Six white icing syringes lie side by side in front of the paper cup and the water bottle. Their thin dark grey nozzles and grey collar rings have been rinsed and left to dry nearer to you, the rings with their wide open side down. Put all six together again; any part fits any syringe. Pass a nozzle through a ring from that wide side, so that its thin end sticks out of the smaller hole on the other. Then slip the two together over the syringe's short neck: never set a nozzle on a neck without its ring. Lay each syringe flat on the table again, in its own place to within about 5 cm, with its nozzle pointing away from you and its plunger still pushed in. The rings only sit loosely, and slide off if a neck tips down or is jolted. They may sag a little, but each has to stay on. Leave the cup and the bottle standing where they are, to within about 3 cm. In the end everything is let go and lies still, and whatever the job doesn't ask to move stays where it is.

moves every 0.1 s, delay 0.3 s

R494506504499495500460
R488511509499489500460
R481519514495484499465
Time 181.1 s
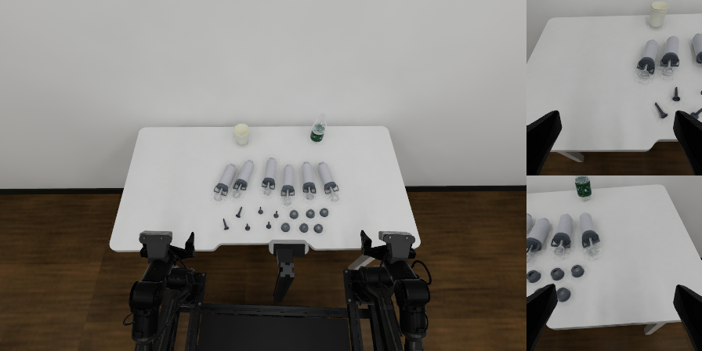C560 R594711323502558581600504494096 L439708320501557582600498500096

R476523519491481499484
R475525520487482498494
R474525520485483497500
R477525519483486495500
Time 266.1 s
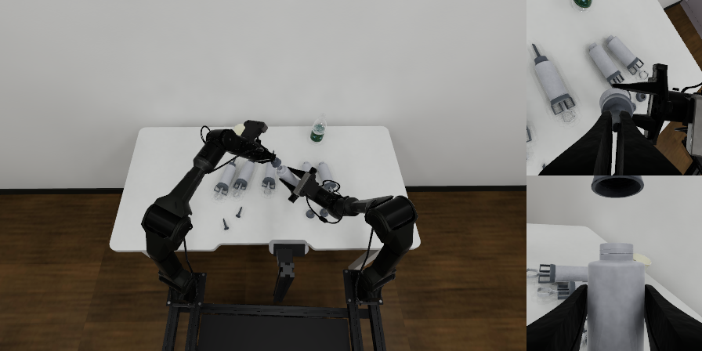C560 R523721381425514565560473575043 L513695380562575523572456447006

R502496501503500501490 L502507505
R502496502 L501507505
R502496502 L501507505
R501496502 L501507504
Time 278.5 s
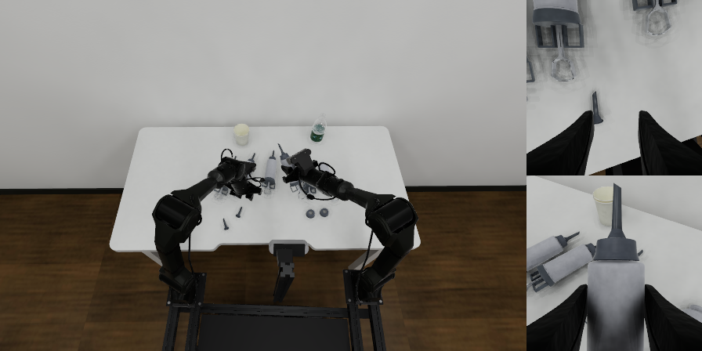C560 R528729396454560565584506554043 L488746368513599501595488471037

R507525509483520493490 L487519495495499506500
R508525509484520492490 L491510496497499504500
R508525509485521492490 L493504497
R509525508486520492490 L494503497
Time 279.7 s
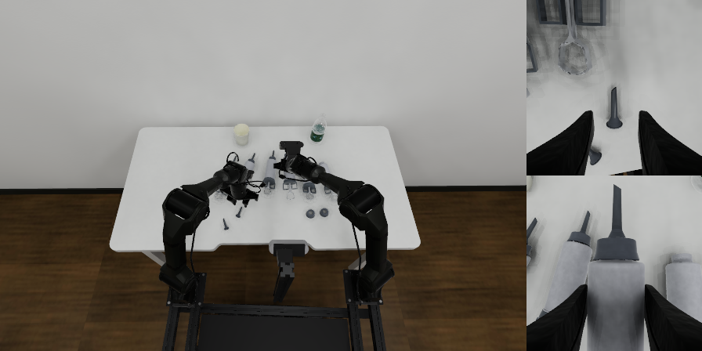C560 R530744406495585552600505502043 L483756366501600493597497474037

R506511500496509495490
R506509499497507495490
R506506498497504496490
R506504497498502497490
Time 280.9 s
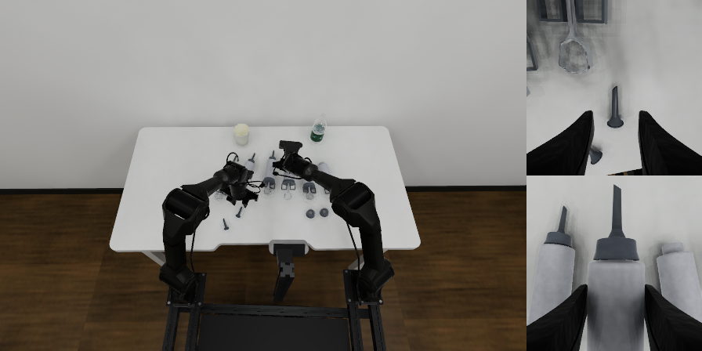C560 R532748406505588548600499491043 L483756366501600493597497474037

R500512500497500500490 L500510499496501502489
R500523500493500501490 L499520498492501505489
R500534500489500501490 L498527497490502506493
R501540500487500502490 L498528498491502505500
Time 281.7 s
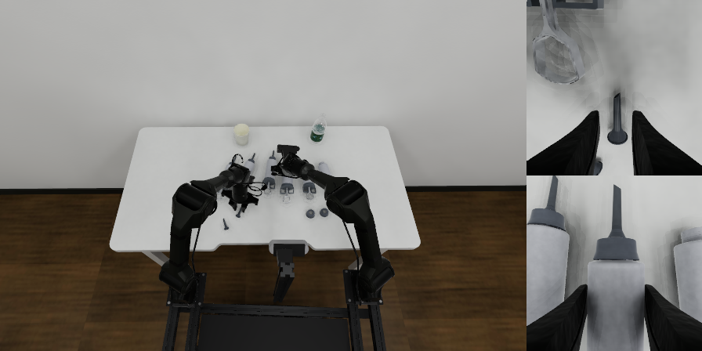C560 R531760406504593536600498493043 L482767364494598481596501474027

R503507502498502502490 L503503505
R503504502 L503503505
R503503502 L503503505
R503504501 L502503504
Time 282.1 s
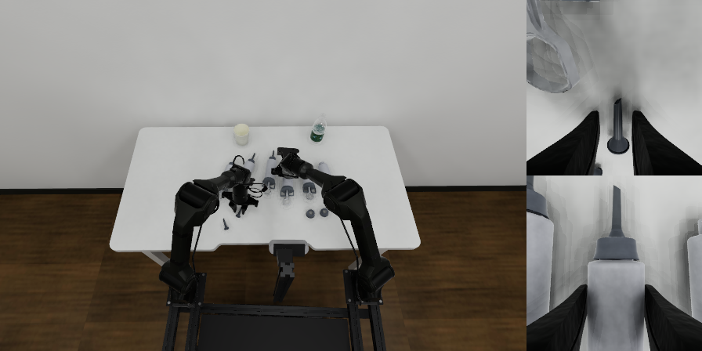C560 R531764405504595531600498493043 L481768363493598480596501474027

R503504501 L502503503
R503504501 L501503503
R502504501 L501503503501500499474
R502504500 L501503502501500499474
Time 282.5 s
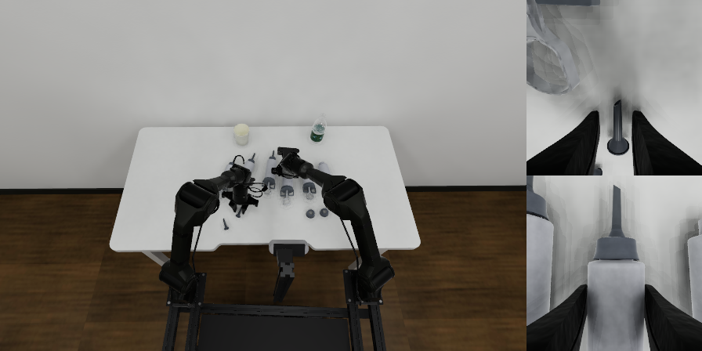C560 R531764406504595531600499492043 L482768364493598480596501474027

R501503499499500499519 L502486500503500498487
R501503499499500499519 L503471499505500496500
R501502499499500499513 L503471498504500496500
R499487500 L508461496509502492500
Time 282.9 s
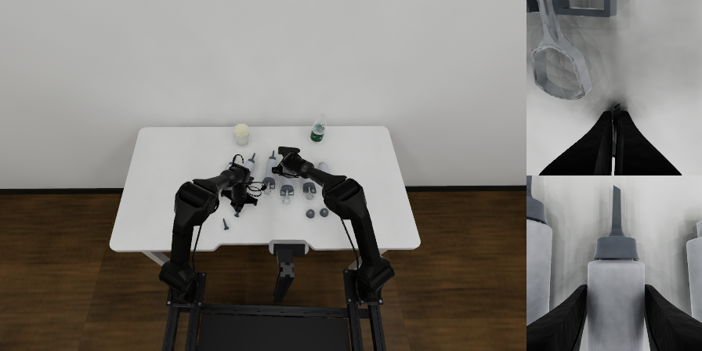C560 R532765406504595531600499491047 L480768365493598481596502474005

R498475500 L513454493513502489496
R500461501502499500500 L521459490515504485496
R501450502503498501500 L529467490516505483496
R501457502503498501500 L525479490512504487496
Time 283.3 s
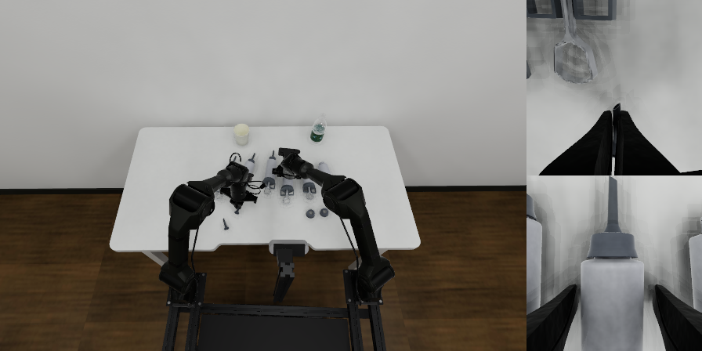C560 R532766406504596529600498491060 L481759365498599490596499472005

R514467504503496501500 L527484489512504487496
R528476506502494500500 L530485488513505486496
R528483506501494500500 L526486490511504488496
R531489508501494500500 L529486490512505487496
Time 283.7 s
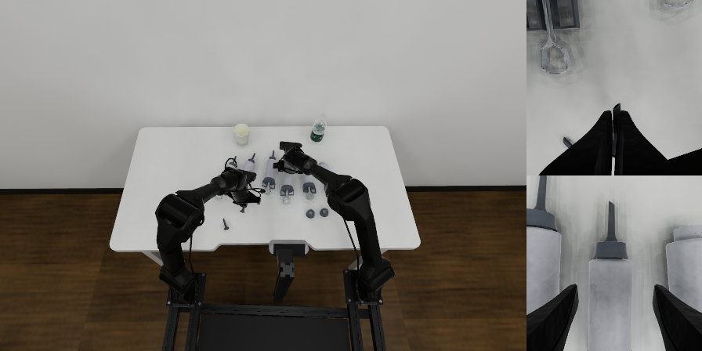C560 R533754406504595531600499492060 L489753363512599505594491467005

R532493508502493501500 L533485489513506485496
R525495506502493501500 L528486490511505487496
R521496506502494501500 L532485489513505487496
R517496506503495501500 L536484488515505486496
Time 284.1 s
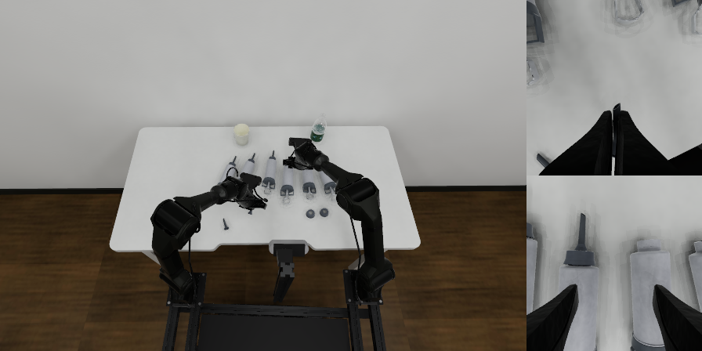C560 R545752408502595530600498497060 L498751361525595517590484459005

R510495504503496501500 L543483485518507484496
R504494503503497501500 L545483485518507483496
R499492502502498501500 L532484490513504487496
R497492502 L532485490514503489496
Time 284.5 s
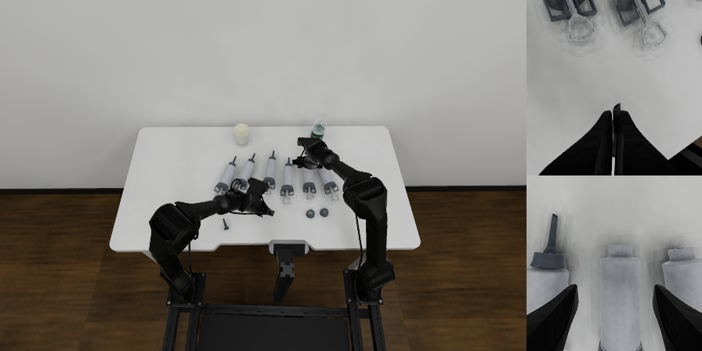C560 R552753409501596530600499502060 L509750357538588528584480449005

R497492502 L535488489515504489496
R498491502 L530490489513504491496
R498492502 L531492488514503491496
R498495502 L534492487515503491496
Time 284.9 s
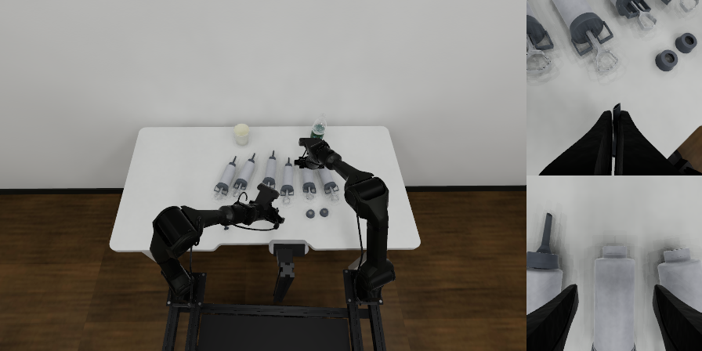C560 R552753409500596530600499503060 L521747354552576539577478441005

R498498501 L529493489513502492496
L530492489514502492496
L534492489516501492496
L529491491514501493496
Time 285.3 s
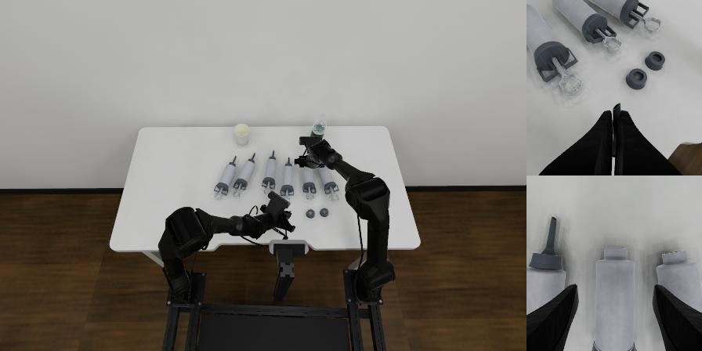C560 R552751410500595531600499503060 L532747351560564548572483433005

L532489491516500492496
L536488492518499490496
L529489493515498491496
L526493493514497492496
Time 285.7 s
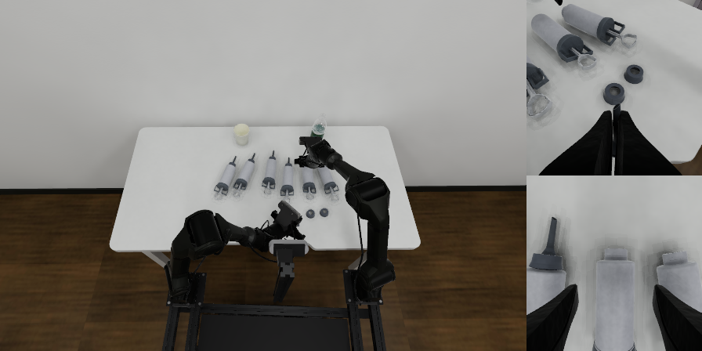C560 R552751410500595531600499503060 L541747347564553555570490429005

L523496494513497492496
L523497494513497492496
L518496495510498494496
L510497497506498495496
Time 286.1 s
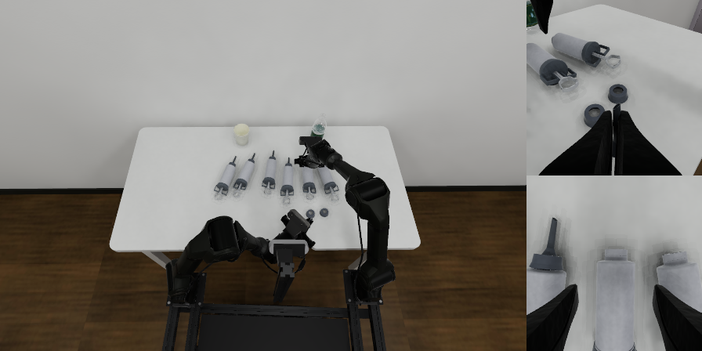C560 R552751410499595531600500503060 L551749345567538564570498428005

L505499499503498496496
L502501500501498497496
L502501500500499497496
L503499499499499497496
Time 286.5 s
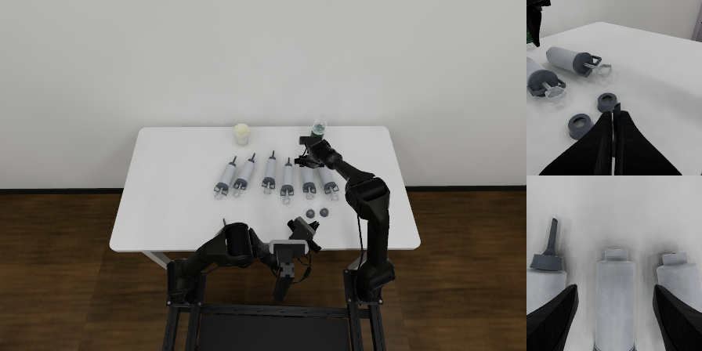C560 R552751410499595531600500503060 L555752344568530567570503429005

L503498499499499496496
L503499499500499496496
L503497499500499496496
L503495498500500497496
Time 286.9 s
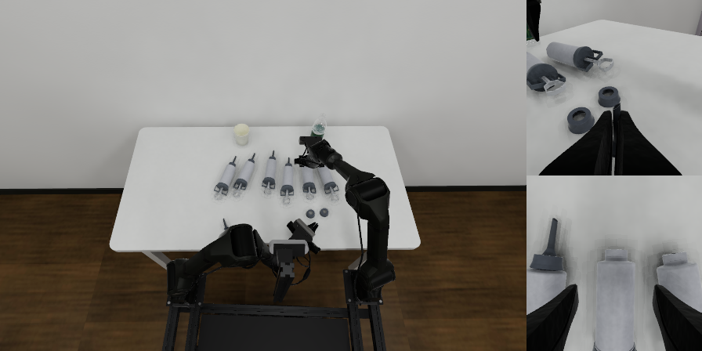C560 R552751410499595531600500503060 L555755344567530568571503429005

L504491498499500497496
L504490498499500497496
L504490498499500497496
L504490498499500497496
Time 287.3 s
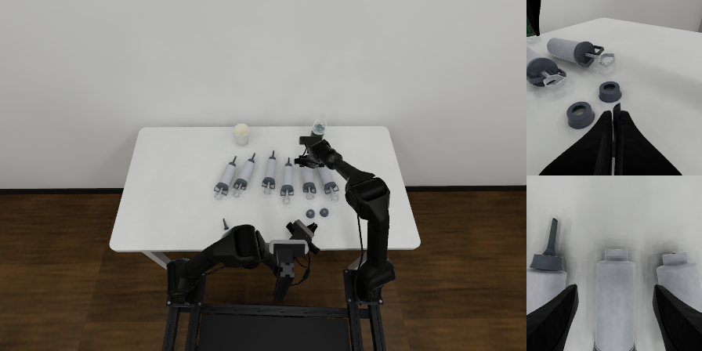C560 R552751410499595531600500503060 L555757344566530569571503430005

L503491498499500497496
L502492499
L502494500
L501497500
hold
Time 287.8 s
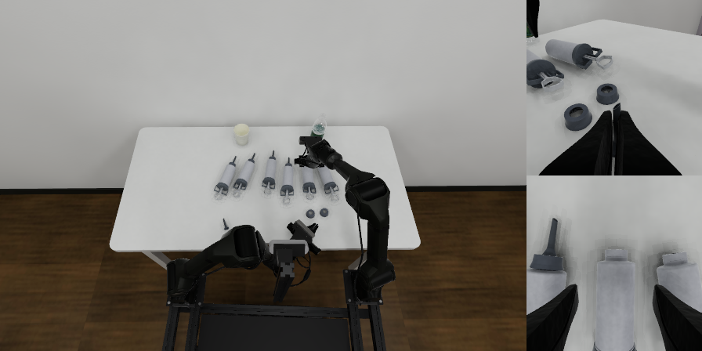C560 R552751410499595531600500503060 L555756344567529568571502430005

hold
hold
hold
L499507500
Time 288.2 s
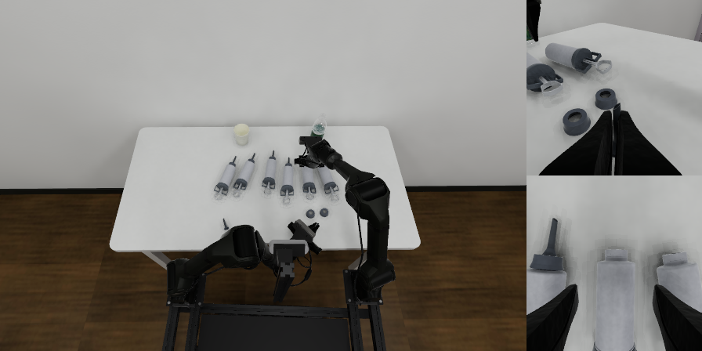C560 R552751410499595531600500503060 L556754344567528568571501430005

L499512500
L500515500
L499516500
L499514501
L500511501
L500507501
L500505501
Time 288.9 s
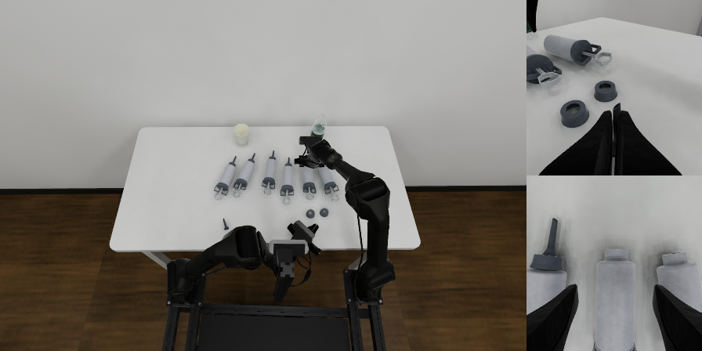C560 R552751410499595531600500503060 L555758344567529568572500430005

L500503501
L500503501
L500503501
L500504501
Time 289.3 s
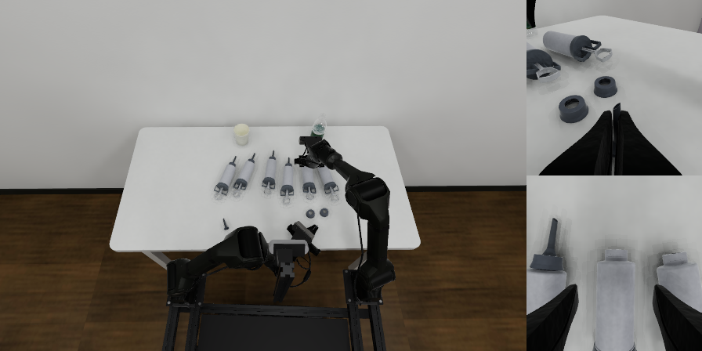C560 R552751410499595531600500503060 L556759344567529568572499430005

L500503501
L500502501
L499501501501500500526
L499500501501500500526
L492488494500500500518
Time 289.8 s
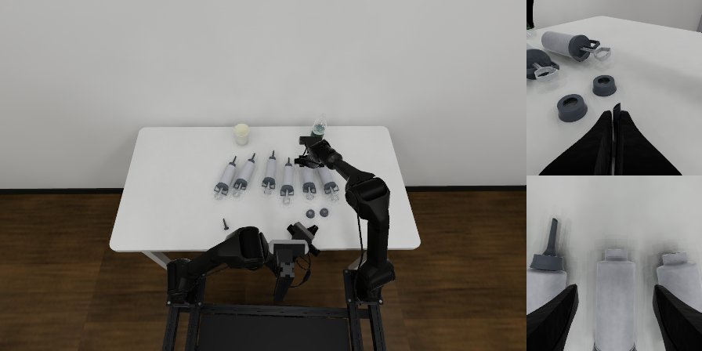C560 R552751410499595531600500503060 L556760343567528568571500430005

L485475487
L486462489495502502518
L492454495491503503518
L496469503484505506509
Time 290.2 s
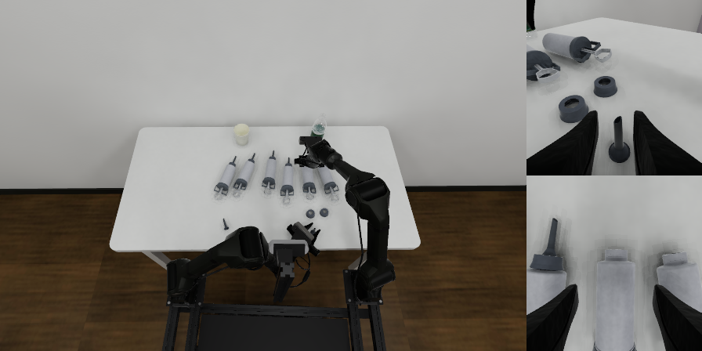C560 R552751410499595531600500503060 L554758342568528568571501429029

L496487508479506508500
L495502512477508512500
L499505511476509512500
L502503510478511513500
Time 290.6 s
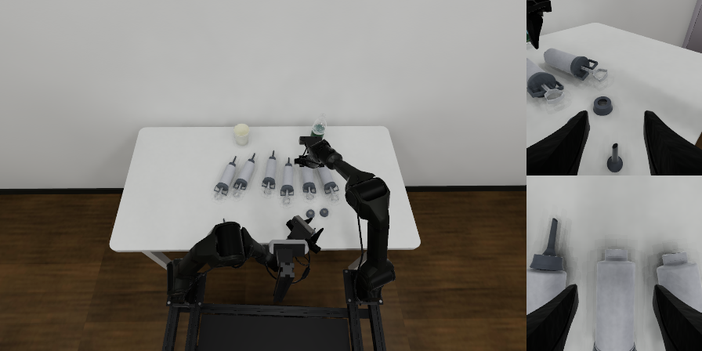C560 R552751410499595531600500503060 L553745343569537561568493427046

L502503510479511514500
L501504509481511517500
L500504510482511519500
L499505509485511521500
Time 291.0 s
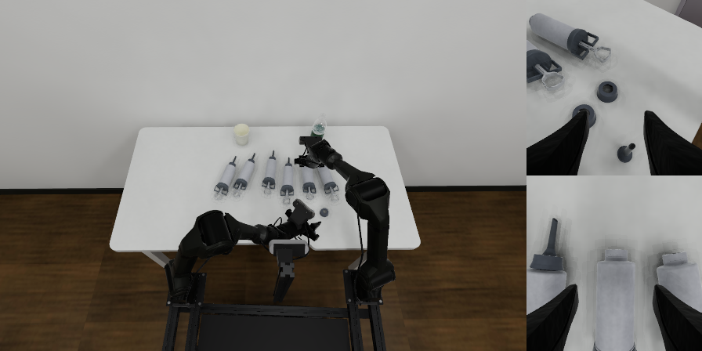C560 R552751410499595531600500503060 L553747349568560543563483425046

L497509509486511523500
L495514509488510525500
L494514508490509525500
L494511504493506519500
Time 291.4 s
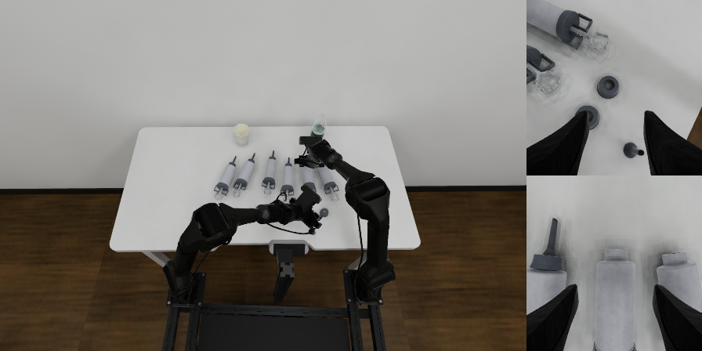C560 R552751410499595531600500503060 L554746354559577525559481421046

L493509503495505517500
L494508502496504516500
L495508503496503515500
L494507503496503514500
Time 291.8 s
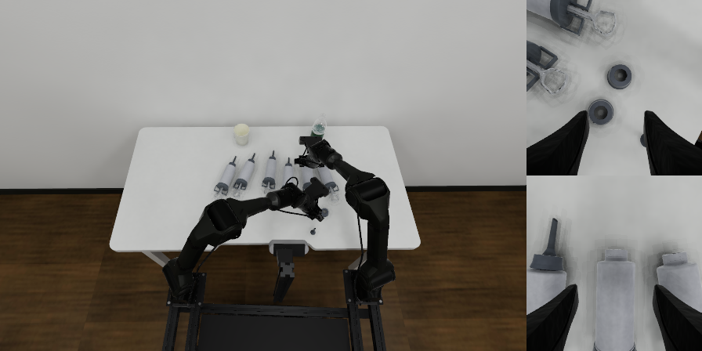C560 R552751410499595531600500503060 L554750358543589515556487418046

L494507502497502514500
L494506502497502514500
L494505501498502512500
L495503498498501509500
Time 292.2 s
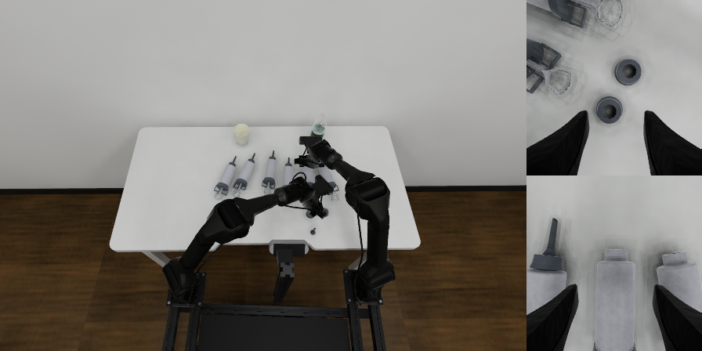C560 R552751410499595531600500503060 L554751360531594511555492417046

L496502495498501506500
L497501494498501503500
L497501493498501502500
L498501493
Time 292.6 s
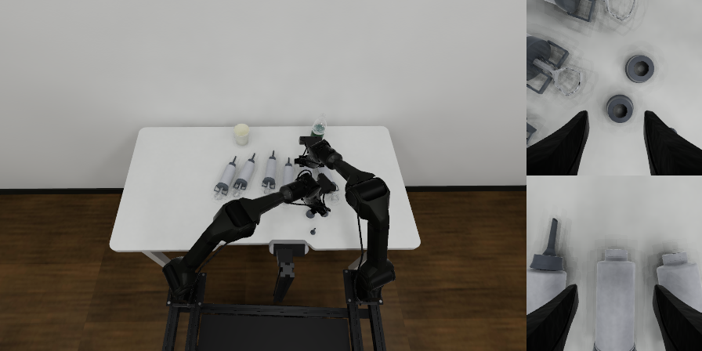C560 R552751410499595531600500503060 L553753362522597511555497416046

L498501493
L498501493
L498500495
L498500497
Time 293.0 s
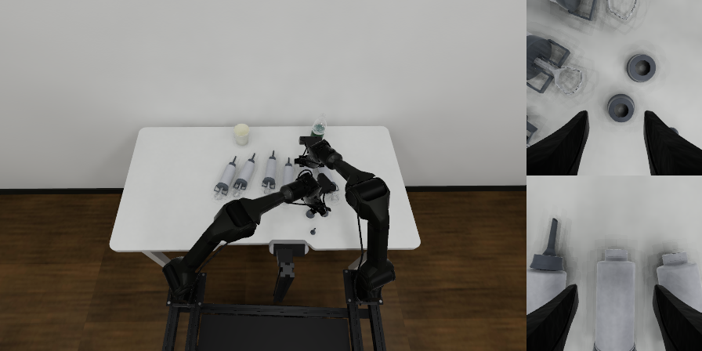C560 R552751410499595531600500503060 L553753362522597511555497416046

L499500498
hold
hold
hold
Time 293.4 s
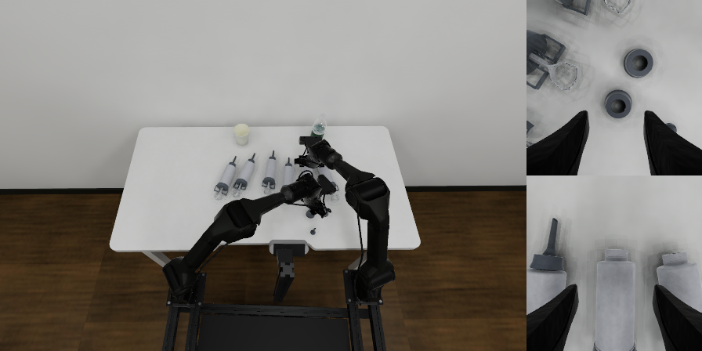C560 R552751410499595531600500503060 L553753361520597509554497416046

L500511499
L500523499
L502529499
L504531500
L504527501
L504522501
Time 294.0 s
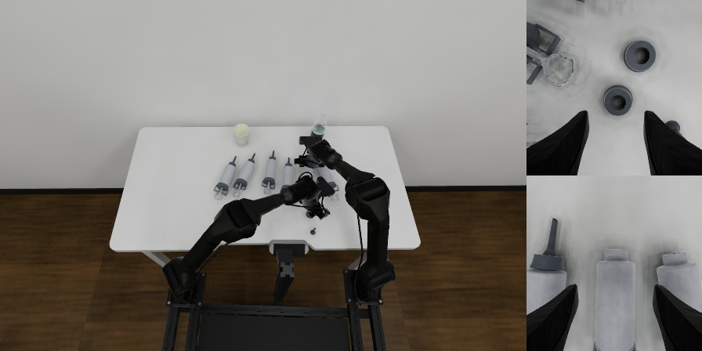C560 R552751410499595531600500503060 L551758360519598509554497416046

L504514502
L504508502
L504505502
L503504502
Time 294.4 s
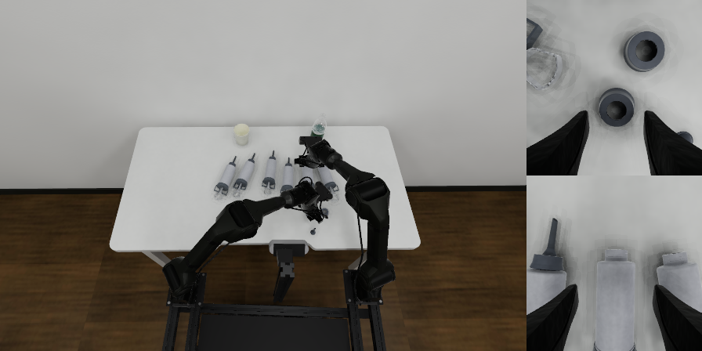C560 R552751410499595531600500503060 L551764360519598509554497416046

L503505502
L503505502
L503504501501500499496
L501503501
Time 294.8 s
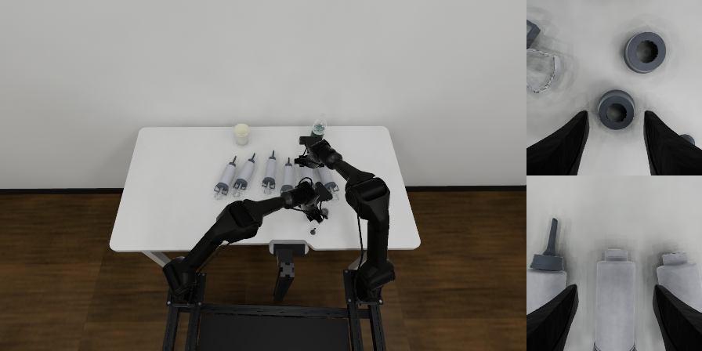C560 R552751410499595531600500503060 L552765360520598509554497416046

L501501500500500500476
L500501500500501500478
L500486500500501500488
L500472500500500500490
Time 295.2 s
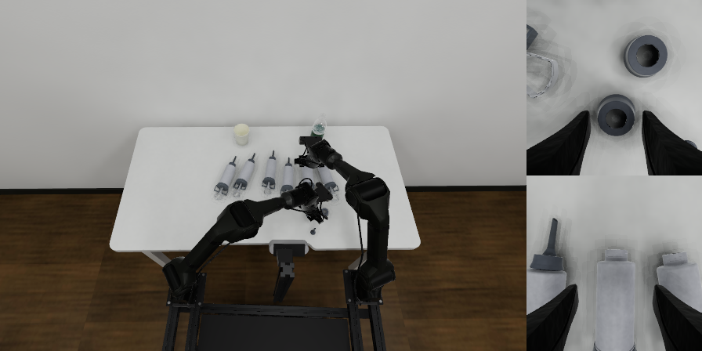C560 R552751410499595531600500503060 L552766360521597510554497416033

L499458492500501501490
L499446484500503500490
L499456472500505500490
L498472468500506499490
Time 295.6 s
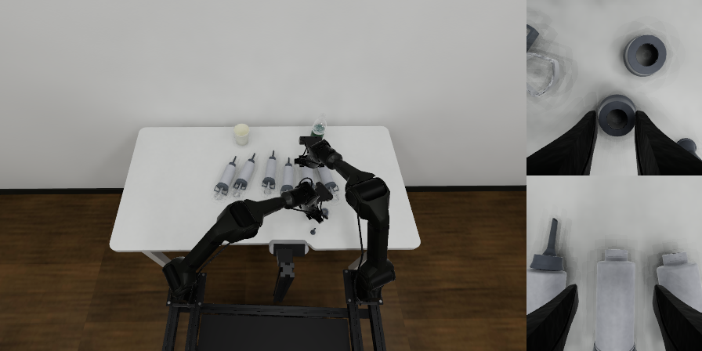C560 R552751410499595531600500503060 L552763359519598509554497416031

L495488468500506500490
L495496473500505501490
L498495481500503500490
L499492486501503498490
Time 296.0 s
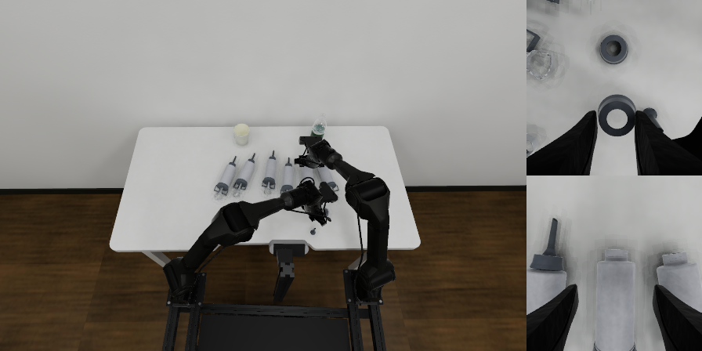C560 R552751410499595531600500503060 L552752350520598507548497412031

L500491489501502498490
L500491491501502498490
L500492492
L500492492501501498490
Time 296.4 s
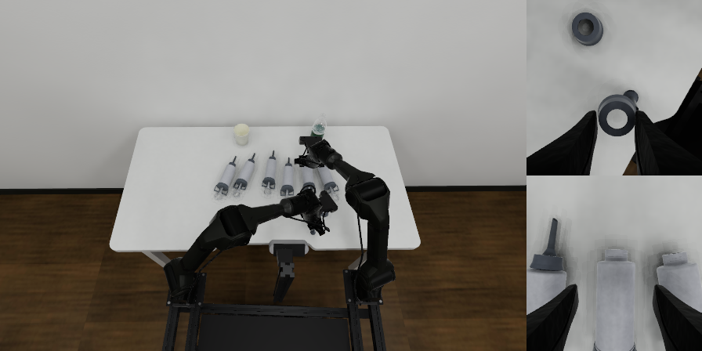C560 R552751410499595531600500503060 L551753344519598506545497411031

L500493492501502498490
L500493492
L501493495
L501492498
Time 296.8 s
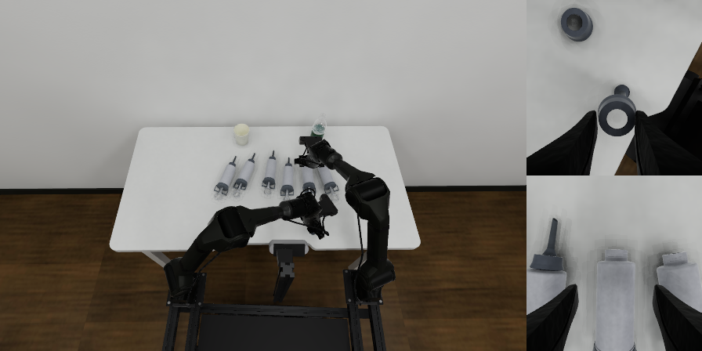C560 R552751410499595531600500503060 L550752341520598506543497410031

L501492500
L501492501
L501493501
L501493501
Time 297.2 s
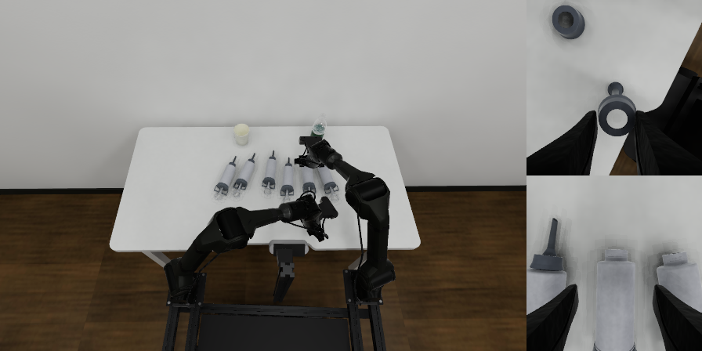C560 R552751410499595531600500503060 L550752339520598506542497409031

L500494501
L500496501
hold
hold
hold
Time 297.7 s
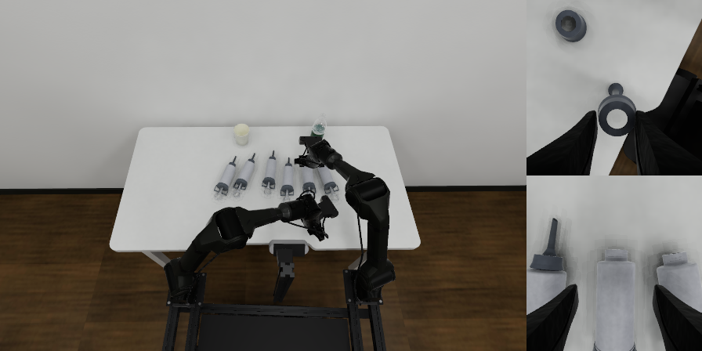C560 R552751410499595531600500503060 L551750340521598506542497409031

R500512500 L505511503
R500525500 L510522506
R500534499500501499500 L509534505
R502540496 L506542504
R503533496 L502536503
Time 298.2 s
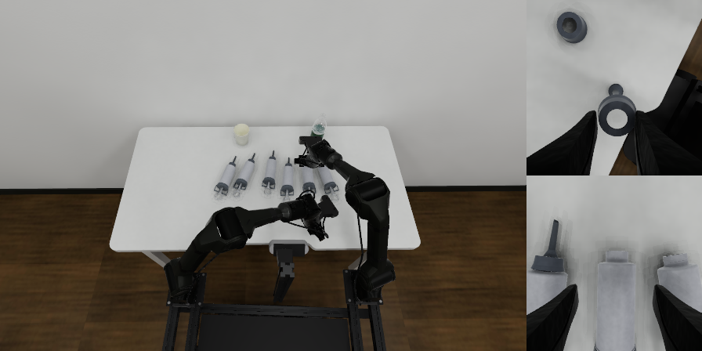C560 R551752411498594533600501503060 L552752340522597506542497409031

R502525497 L499529502
R502516497 L498518502
R502511497 L499511503
R502508497 L498508503
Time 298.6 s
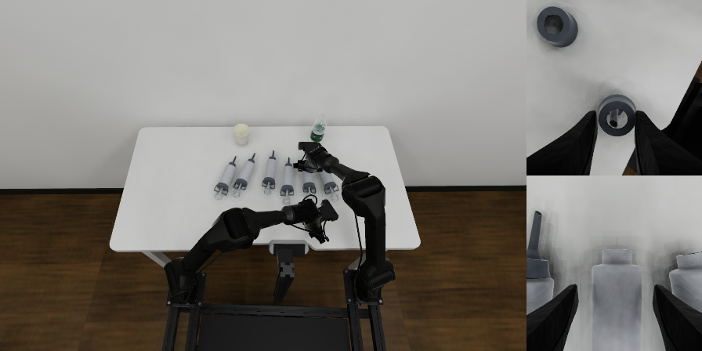C560 R552762411499595532600500502060 L553762340522597506542497409031

R502507496 L498507502
R502508496 L499499502502500496490
R502508496 L500492502504500492490
R502507496 L500491502503500493514
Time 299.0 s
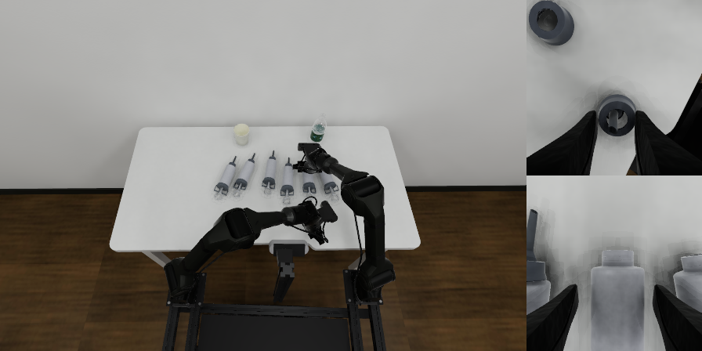C560 R552763411499594533600500502060 L554763340523597507542497409031

R501505497 L502490503503500495512
R500502499500500500470 L502493503502500497508
R500500500500500500470 L500496502
R500486500500500500482 L500497501
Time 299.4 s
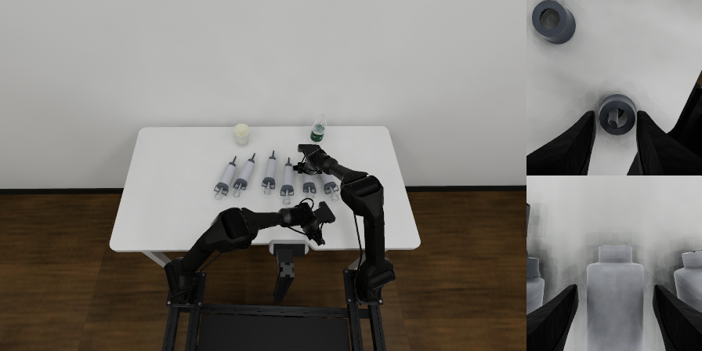C560 R552764410500595532600499502060 L553762340528596509542496409041

R500473500500500500488 L500497501
R498459498503497501488 L500497501500500500460
R494448498507494502488 L500498501500500500460
R492454498507493503490 L500499501500500500473
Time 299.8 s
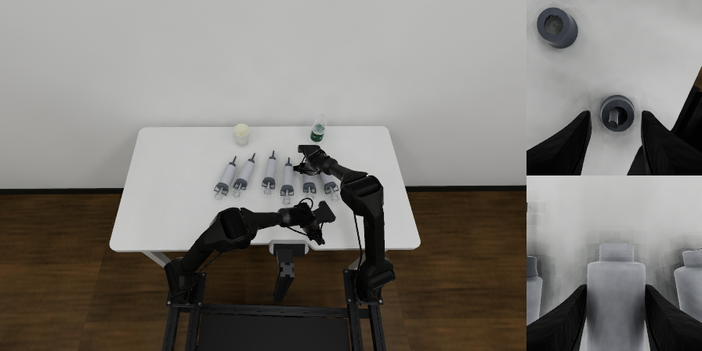C560 R553764409501595531600498502043 L553762340529595510542496409041

R490464493509490503490 L500489501500500500492
R489472489511488503490 L499483499
R487475489514486503490 L496470500
R486474492515486504490 L495458502
